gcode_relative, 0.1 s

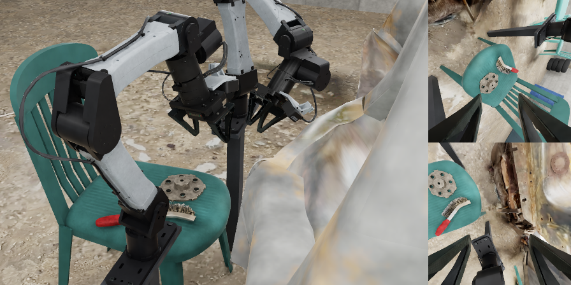R 79 -132 727, 26 18 -95, 92 -35 18, 82. L 114 116 622, -35 -57 -74, -35 -65 67, 53. Camera 415 -1039 1296, -29 80 -52, 94 34 0

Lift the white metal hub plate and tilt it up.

T1 G91 G1 X-8.3 Y9.6 Z-7.5 A-0.5 B0.3 C3.2 S82.2
T2 G91 G1 X-6.5 Y-5.6 Z-7.5 A-1.6 B1.9 C-2.0 S51.7
